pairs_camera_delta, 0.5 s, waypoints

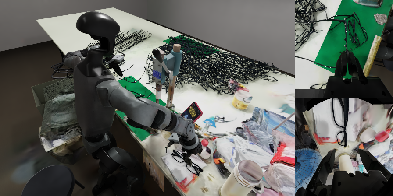R 182 230 633, 34 78 52, 69 -58 43, 59. L -160 -140 1006, 51 79 33, -52 59 -62, 3. Camera 665, 0 -76 -65

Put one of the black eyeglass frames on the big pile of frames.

R: position x=+0 y=+0 z=+0 grip=+1 | L: position x=+82 y=-108 z=+45 rotation rx=+6.2 ry=+3.9 rz=-29.7 grip=-3
